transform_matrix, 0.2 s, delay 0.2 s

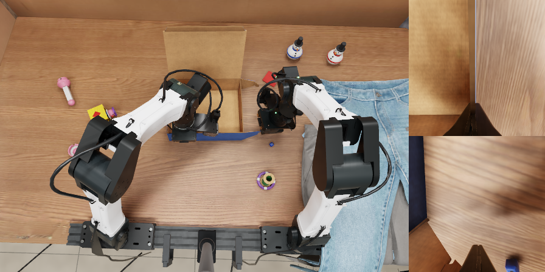R 319 -167 43, -10 28 -95, 18 -94 -30, 0. L 296 74 59, -2 1 -100, -100 -3 2, 2. Camera -8 6 910, 33 1 -94, 3 -100 0
right matrix: 0.980 0.176 -0.097 0.319 0.196 -0.939 0.282 -0.167 -0.041 -0.295 -0.954 0.043; gripper: 0.000
left matrix: 0.035 -0.999 -0.019 0.296 -0.999 -0.035 0.010 0.074 -0.011 0.018 -1.000 0.059; gripper: 0.002

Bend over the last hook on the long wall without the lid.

right matrix: 0.878 0.455 -0.148 0.324 0.478 -0.842 0.251 -0.146 -0.011 -0.291 -0.957 0.047
left matrix: 0.035 -0.998 -0.045 0.296 -0.999 -0.036 0.010 0.074 -0.012 0.045 -0.999 0.050; gripper: 0.000
